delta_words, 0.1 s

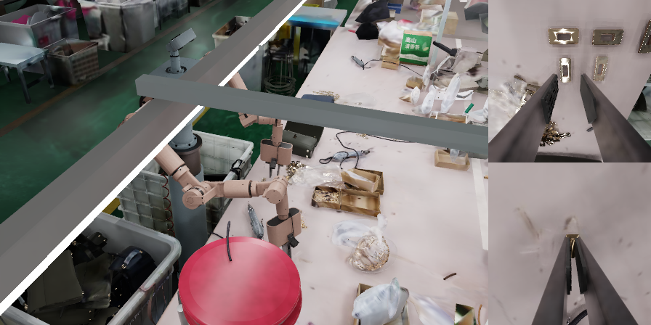R 168 1242 1171, 13 98 -16, -77 0 -64, 5. L 149 1248 1715, -2 100 0, -95 -2 31, 29. Camera 1286, 0 56 83, 100 0 0

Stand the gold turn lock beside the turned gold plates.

R left 1 up 12 away 1 tipaway 0 close 5 L right 4 up 8 away 11 tipaway 0 close 1
